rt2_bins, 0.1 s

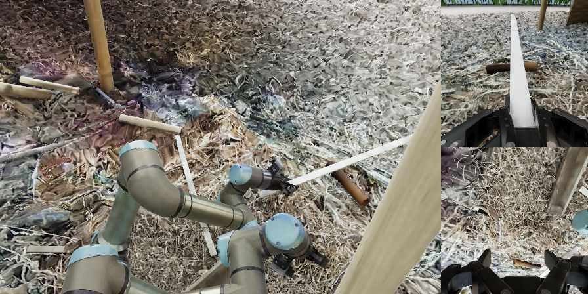R 373 -259 413, 50 -1 -86, 0 100 -1, 88. L 726 -19 205, 75 -35 -56, -42 -91 0, 33. Camera -211 -458 1352, 54 48 -69, 66 -75 0

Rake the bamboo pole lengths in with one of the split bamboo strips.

0 128 128 128 128 128 128 0 149 122 117 128 129 128 254
